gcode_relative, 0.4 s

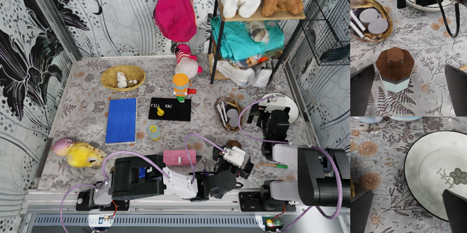R 352 -346 72, 94 -17 -30, -17 -99 4, 90. L 160 -202 97, 83 -56 -8, -55 -83 9, 90. Camera -117 6 852, 50 3 -86, 1 -100 -3

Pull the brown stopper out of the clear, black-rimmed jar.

T1 G91 G1 X10.9 Y-35.1 Z19.8 A1.5 B12.7 C-4.0 S90.2
T2 G91 G1 X3.6 Y-8.8 Z-5.4 A0.7 B-0.1 C11.9 S90.0
